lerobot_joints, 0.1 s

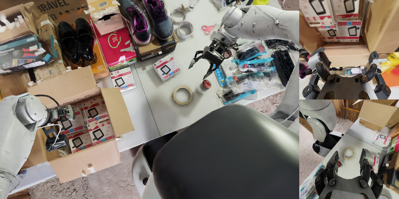R joints 30 -37 -76 -79 -77 -38 -76, 309 -270 218, -28 86 -43, 95 31 0, 68. L joints -38 -52 55 -87 142 -10 55, 457 297 240, 0 0 -100, 27 96 0, 119. Camera 207 33 1069, 14 -9 -99, -55 -83 0
{"right_j1.pos": 29.9, "right_j2.pos": -37.4, "right_j3.pos": -75.8, "right_j4.pos": -78.8, "right_j5.pos": -77.1, "right_j6.pos": -38.1, "right_j7.pos": -76.5, "right_grip.pos": 57, "left_j1.pos": -37.7, "left_j2.pos": -52.2, "left_j3.pos": 55.4, "left_j4.pos": -86.7, "left_j5.pos": 142.4, "left_j6.pos": -9.6, "left_j7.pos": 55.2, "left_grip.pos": 99}

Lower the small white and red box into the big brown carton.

{"right_j1.pos": 29.9, "right_j2.pos": -37.4, "right_j3.pos": -75.8, "right_j4.pos": -78.8, "right_j5.pos": -77.1, "right_j6.pos": -38.1, "right_j7.pos": -76.5, "right_grip.pos": 56, "left_j1.pos": -39.2, "left_j2.pos": -51.8, "left_j3.pos": 55.5, "left_j4.pos": -87.0, "left_j5.pos": 142.3, "left_j6.pos": -9.6, "left_j7.pos": 56.5, "left_grip.pos": 100}
